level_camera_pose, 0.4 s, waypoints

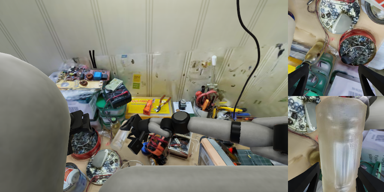R -86 546 316, -82 56 11, -51 -81 28, 49. L -238 471 267, 17 98 11, -95 19 -24, 75. Base. Camera 720, -1 72 70, 100 1 0
R478637329418556511449419528049 L441618317517598511405519476075 B500500500

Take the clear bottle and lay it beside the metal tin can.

R475630328410543490457410502007 L459614312553581523417555496076
